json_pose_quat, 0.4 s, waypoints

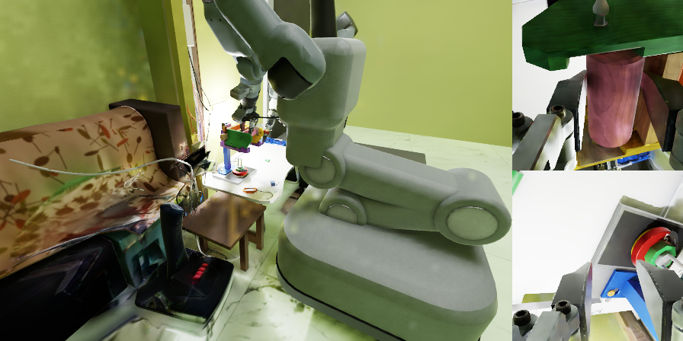R 310 -225 135, 14 50 -86, -42 81 40, 30. L 298 -42 230, 26 -27 -93, 96 -5 29, 34. Camera -223 800 567, 44 -77 -46, -87 -49 -1
{"right": {"position": [0.310, -0.225, 0.135], "rotation": [0.120, -0.190, 0.945, 0.238], "gripper": 0.030}, "left": {"position": [0.298, -0.042, 0.230], "rotation": [0.192, 0.725, 0.661, 0.007], "gripper": 0.034}}

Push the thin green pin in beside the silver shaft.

{"right": {"position": [0.320, -0.248, 0.103], "rotation": [0.000, -0.041, 0.990, 0.138]}, "left": {"rotation": [0.192, 0.726, 0.661, 0.007], "gripper": 0.000}}
